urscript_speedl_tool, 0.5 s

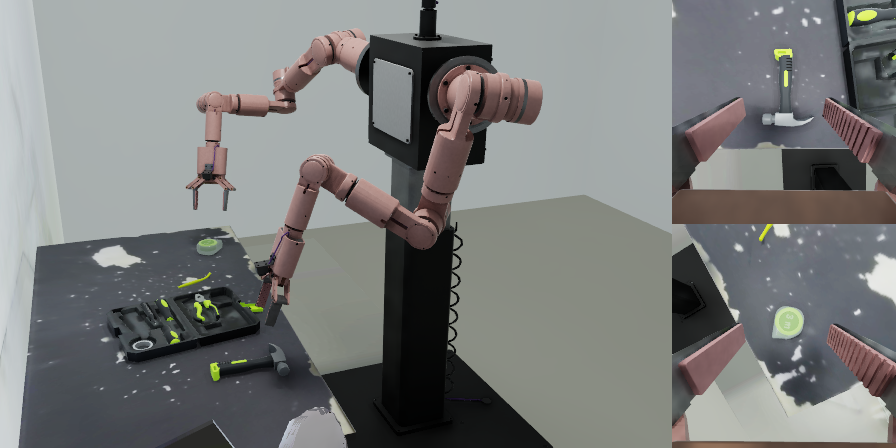R -375 725 2100, -4 94 -34, -99 1 15, 81. L -152 725 1416, -33 94 -11, -31 0 95, 81. Base. Camera 850, 0 34 94, 100 0 0

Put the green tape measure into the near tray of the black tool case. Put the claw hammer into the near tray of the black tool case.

speedl(in_tool([0.000, 0.000, 0.000, 0.00, 0.00, 0.00]), a=5) # right
rq_move(0) # right
speedl(in_tool([0.000, 0.000, 0.000, 0.00, 0.00, 0.00]), a=5) # left
rq_move(1) # left
set_base([0.049, 0.003, 0.000])
